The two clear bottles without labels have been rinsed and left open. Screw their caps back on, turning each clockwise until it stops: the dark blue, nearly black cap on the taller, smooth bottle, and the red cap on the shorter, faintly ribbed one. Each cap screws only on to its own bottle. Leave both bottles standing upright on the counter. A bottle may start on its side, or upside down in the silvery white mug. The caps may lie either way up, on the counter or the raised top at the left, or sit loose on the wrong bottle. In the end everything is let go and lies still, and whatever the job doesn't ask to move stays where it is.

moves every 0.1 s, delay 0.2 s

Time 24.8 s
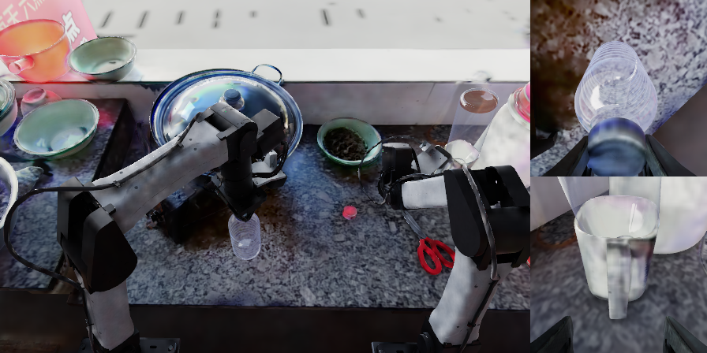C553 R608675392579535550554498416056 L486655347501600500560499420034

hold
hold
hold
hold
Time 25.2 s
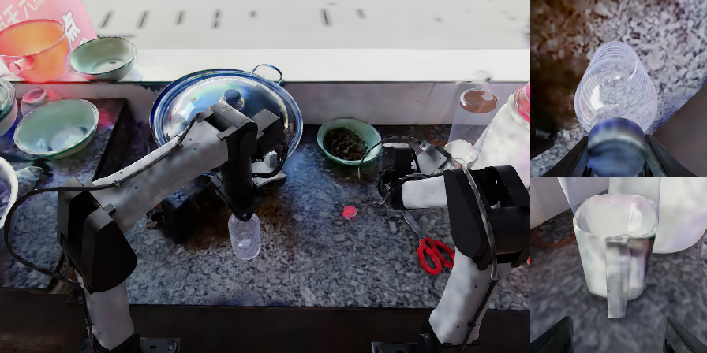C553 R608675392579536550554497416056 L486655347501600500560499420034

R504500503500500500495
R509501506500500500495
R518502512500500500492
R525503517500499500492
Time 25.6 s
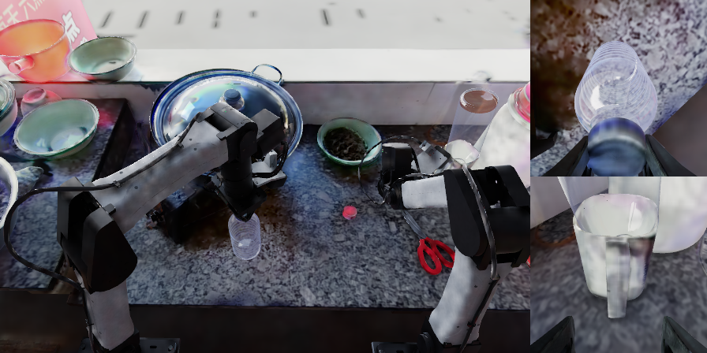C553 R608676392579536550554497416051 L486655347501600500560499420034

R528503518501499501494
R525502518
R515501515502497501500
R509500512502496501500
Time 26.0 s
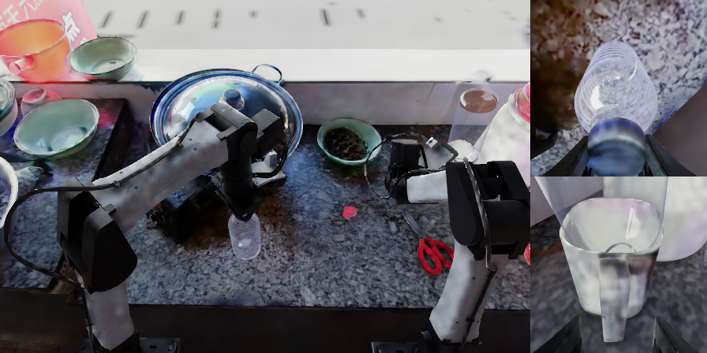C553 R616678396580536547552496415044 L486655347501600500560499420034

R504499509502496500500
R503498507502497500500
R503498505502498500495
R503498504502498501495
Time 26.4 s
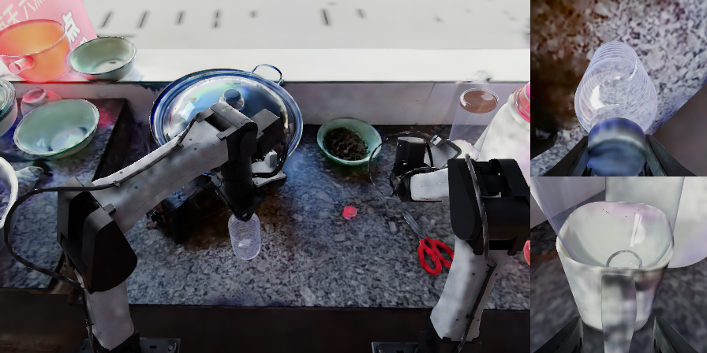C553 R617678398580536549553496416043 L486655347501600500560499420034

R503498504502498501492
R503498504502498501492
R503498503501499500492
R501499502501499500492
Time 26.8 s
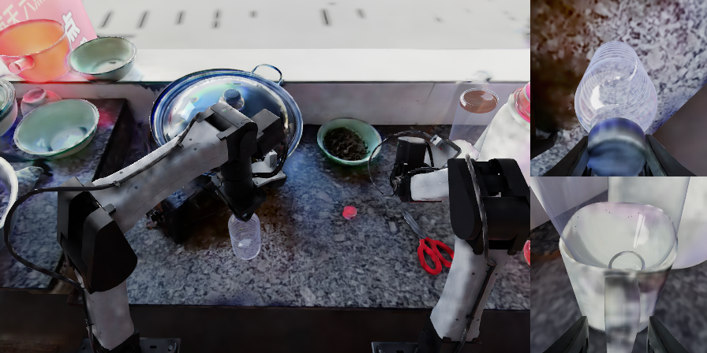C553 R618678399579536549554497416034 L486655347501600500560499420034

R500499501500499500492
R500500501500500500492
R500501500500500500492
R500500500500500500492
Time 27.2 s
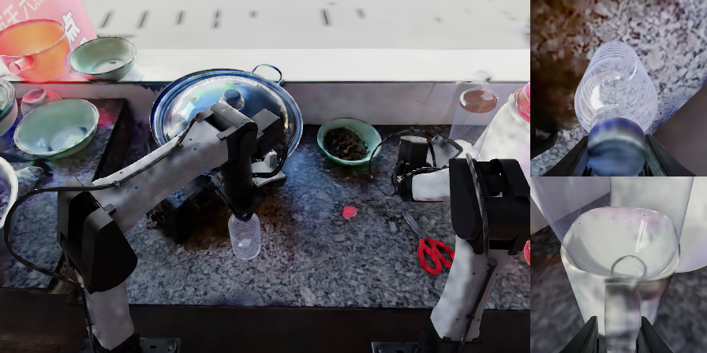C553 R618678399579536550555498416021 L486655347501600500560499420034

R500500500500500500492
R500501500500500500495
R500501499500500500495
R500500500500500500506
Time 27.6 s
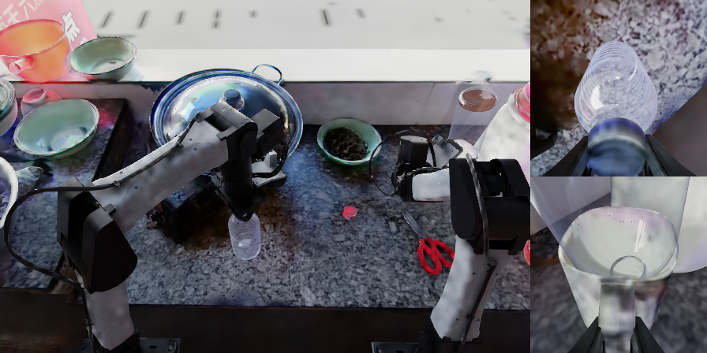C553 R618678399578536551555498416018 L486655347501600500560499420034

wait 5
R499501498499500501500
R498501497498499502500
R494501493497498505500
R491501490495496507500
R488502486492495510500
R485502483491493511500
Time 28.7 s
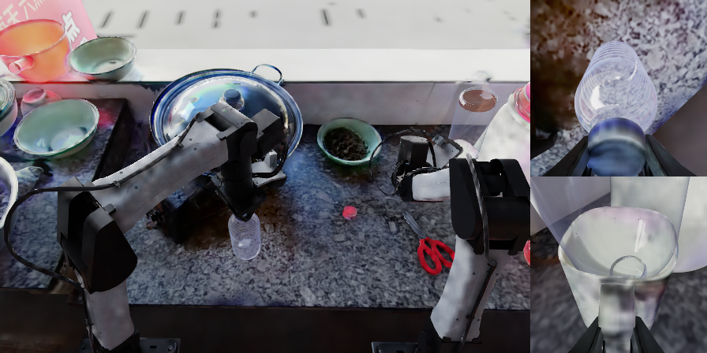C553 R617677399577538551556499417018 L486655347501600500560499420034

R486504481490494512500
R486505480490494512500
R489507482490496512500
R491509484489497511500
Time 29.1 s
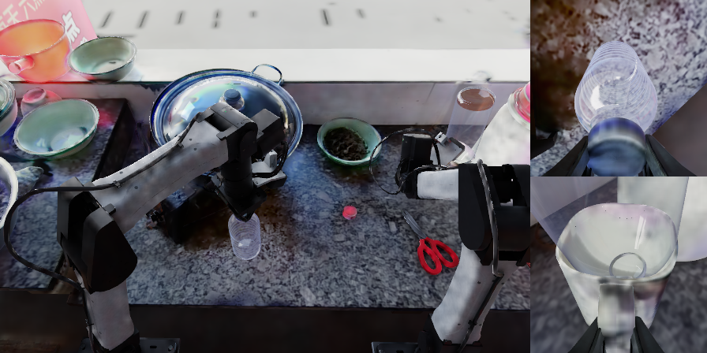C553 R615676397571546553560499420018 L486655347501600500560499420034

R493510487488498511500
R493511488488498512500
R493511487487498512500
R493512485487498513500
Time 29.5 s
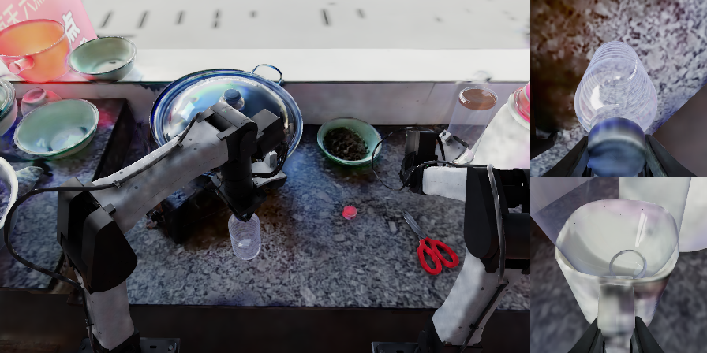C553 R614675396567554551560500420018 L486655347501600500560499420034

R492514485486498513500
R491515484486498513500
R489517483486497512500
R489518482487497510500
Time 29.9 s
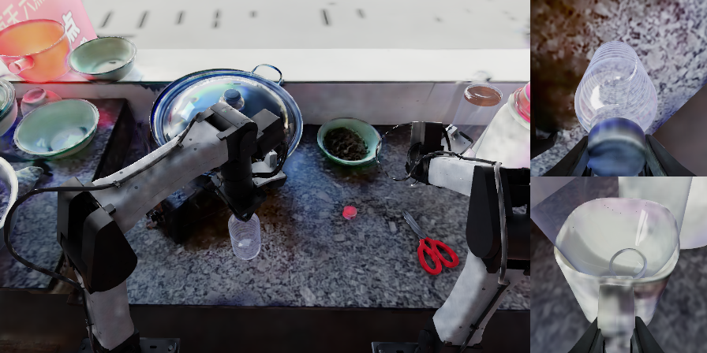C553 R615674397564560549560501420018 L486655347501600500560499420034

R488519482488497509500
R489518482489498508500
R489518483490498507500
R489517484490498507500
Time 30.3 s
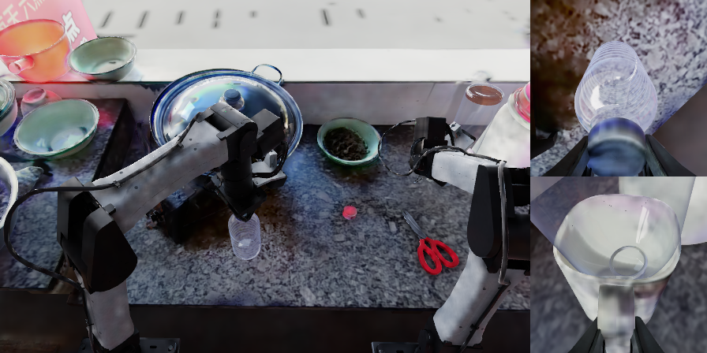C553 R615674397561563547560501420018 L486655347501600500560499420034

R490516484491498506500
R492514485491498505500
R494512487493499503500
R497509489494499501500
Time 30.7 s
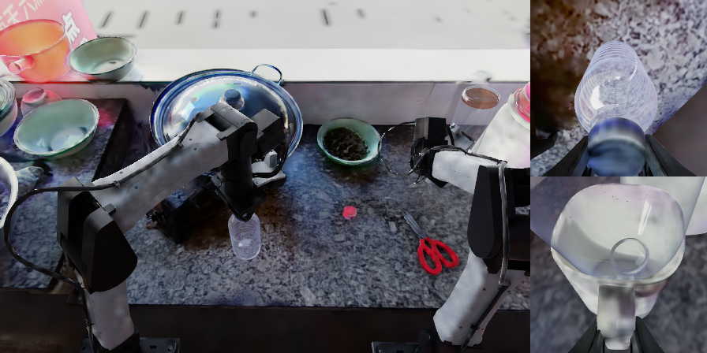C553 R614676396558567546561502421018 L486655347501600500560499420034

R499508491495500500500
R500508492496500500500
R500507493496500499500
R500507493496500499500
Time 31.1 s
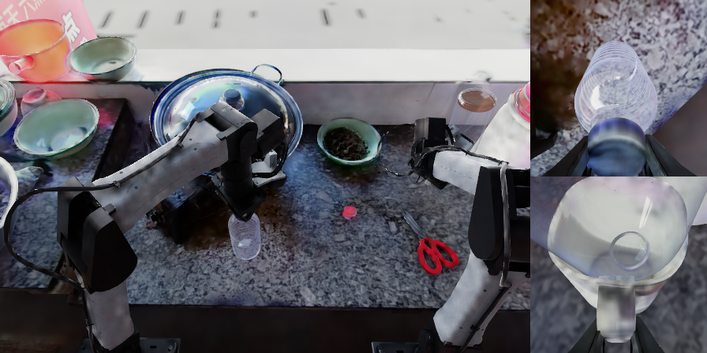C553 R613676395557569545562501421018 L486655347501600500560499420034

R501507495496500499500
R501506495497501499500
R501506495497500499500
R501506495497500499500
R502505496497501500500
R500505497
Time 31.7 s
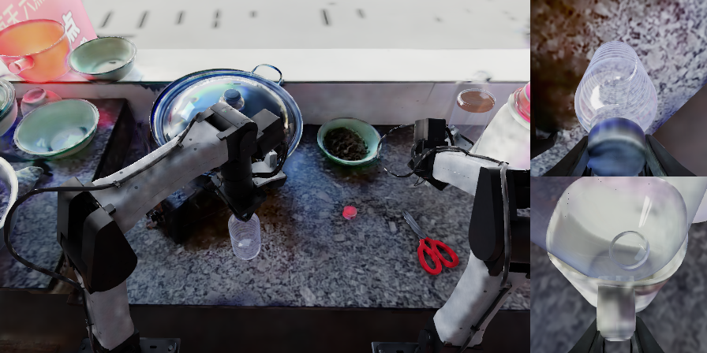C553 R613677394557569545562500421018 L486655347501600500560499420034

R500503498
R502499503
R502498504
R502498504
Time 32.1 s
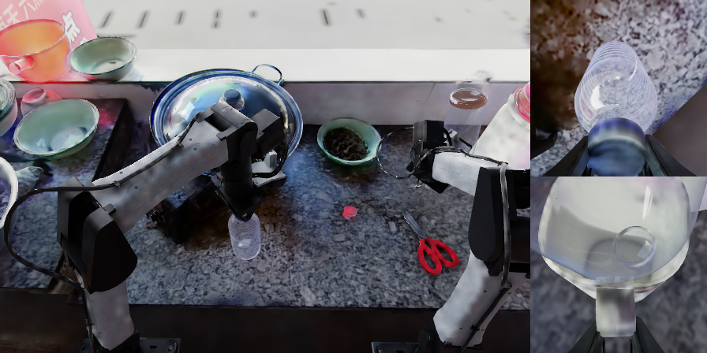C553 R612678392556571542562499421019 L486655347501600500560499420034

R502498504
R502498504
R502498504
R502498504
R502498504
R502498504
R502498503
R501498503501500499526
R500499502501500499526
R499491504505500498521
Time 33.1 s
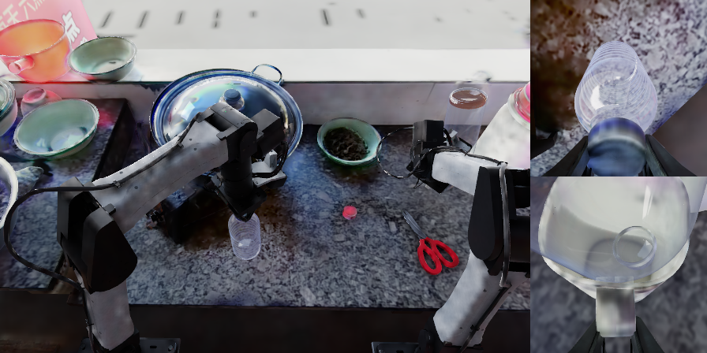C553 R612680391556573540562496421028 L486655347501600500560499420034

R498474511512500496507
R494461512518498492500
R491451511522497488500
R492434513526488482530
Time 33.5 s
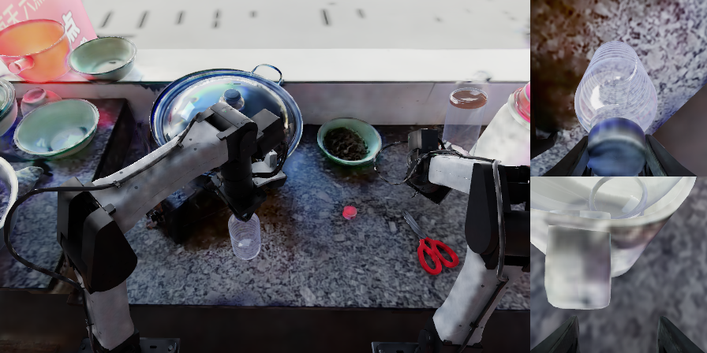C553 R612688385555577532562488423049 L486655347501600500560499420034

R496418520530481477530
R505408525533474473534
R510403529534470471519
R513407532534468470510
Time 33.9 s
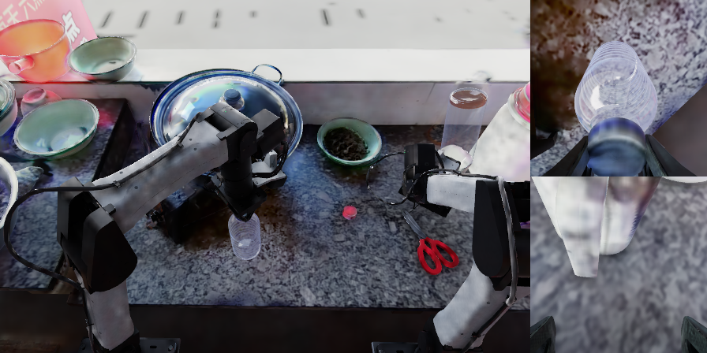C553 R608682380558567547574482435087 L486655347501600500560499420034

R516408532535468470500
R512414531534473474500
R506417529533477478500
R500420527530484484500
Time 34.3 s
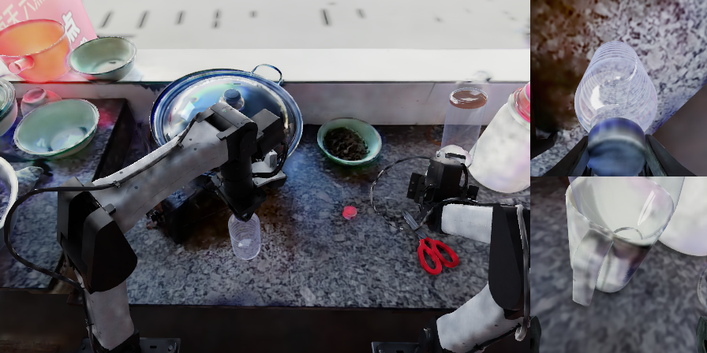C553 R613676382551550570586473457097 L486655347501600500560499420034

R498427522527490488500
R497434518524494492500
R499439514523497494500
R500441512522498495500
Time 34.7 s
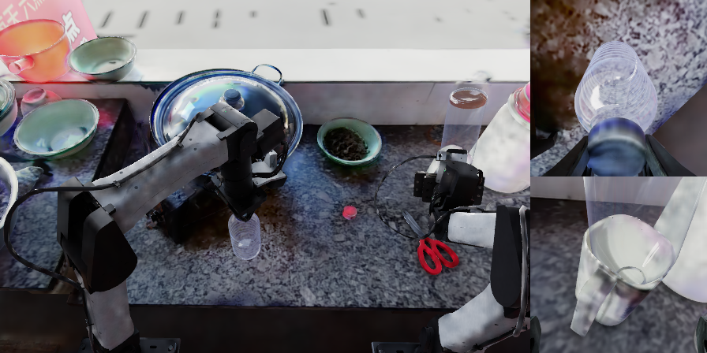C553 R613670386545541580589469466097 L486655347501600500560499420034

R501442511522499495500
R502446510521500495500
R502456508517500496500
R502470507513500497500
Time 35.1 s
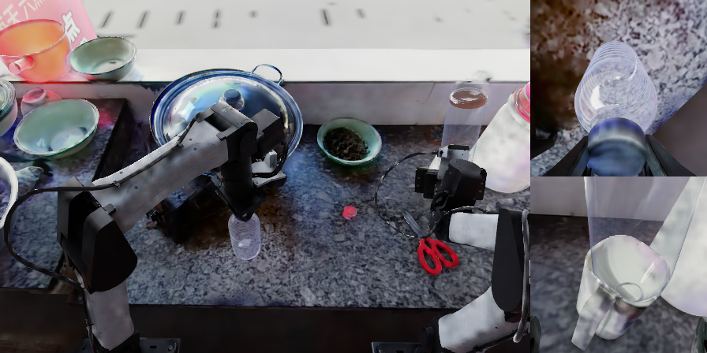C553 R613663387544533583589470464097 L486655347501600500560499420034

R501480505508500498500
R501487504506500499500
R501492502503500500500
R501495502
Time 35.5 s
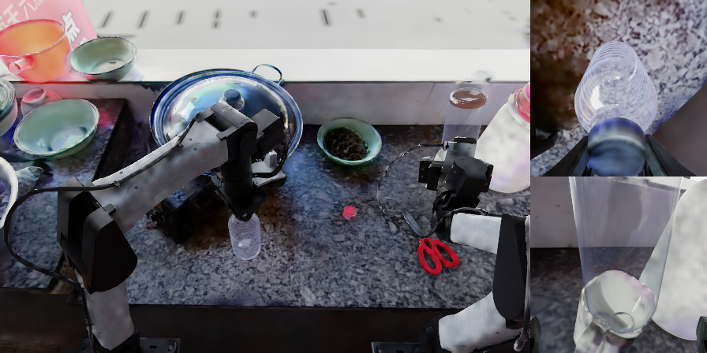C553 R613657388545524586588472462097 L486655347501600500560499420034

R500498501
R501498501
R501498501
hold
hold
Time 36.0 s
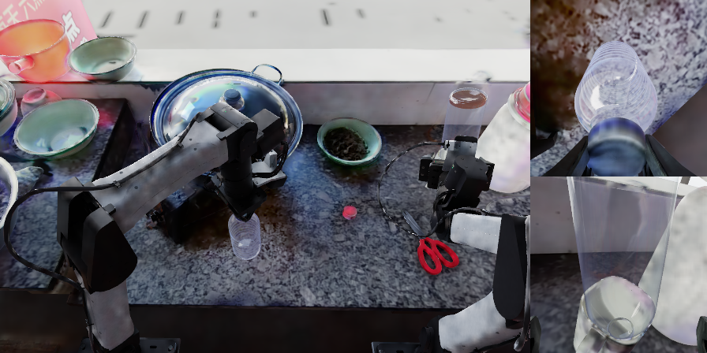C553 R613656389545523586588473462097 L486655347501600500560499420034

hold
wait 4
R502503503500500500500
R505503507
R510505518502500498500
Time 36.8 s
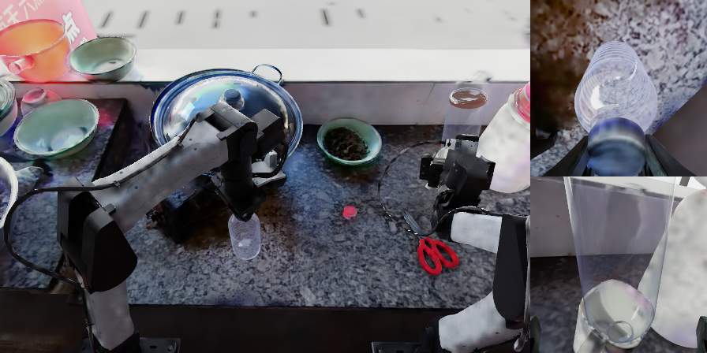C553 R613655389545522587588473461097 L486655347501600500560499420034

R515510527502499498500
R517514532502499497500
R517512533502498497500
R514507531502498497500
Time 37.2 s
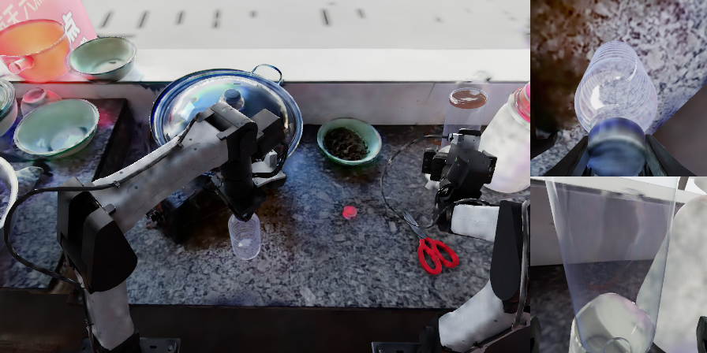C553 R618657397546521587588474460097 L486655347501600500560499420034

R513506529502498497500
R508507521
R506510514
R502511507
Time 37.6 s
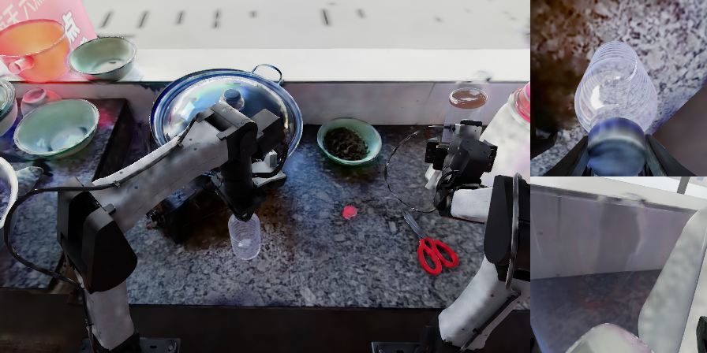C553 R622657405545517588588474460097 L486655347501600500560499420034

R501510504
R500509503498499499492
R500509503498499499492
R500509503498500499484
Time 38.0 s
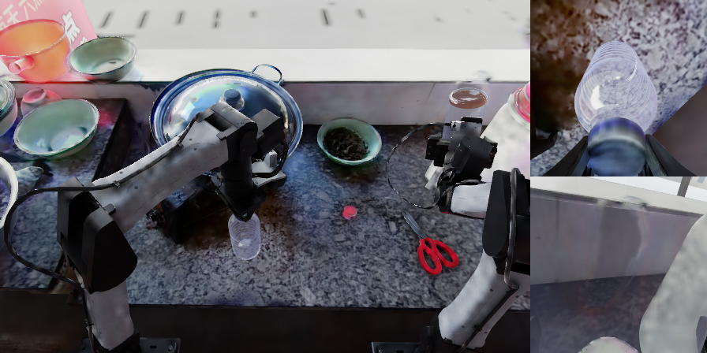C553 R623657406545517588588474460094 L486655347501600500560499420034

R500508501498500499484
R500505501498500499484
R500501500499500499484
R499498501499500500484
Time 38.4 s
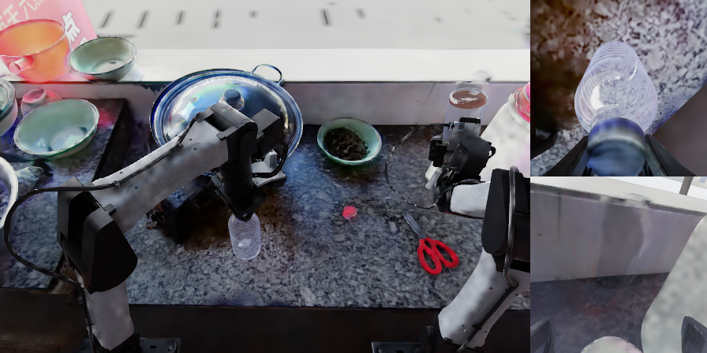C553 R623658407544518588588473461077 L486655347501600500560499420034

R499496501499500500484
R499493501499500500492
R499491501500500499492
R498491500500500499492
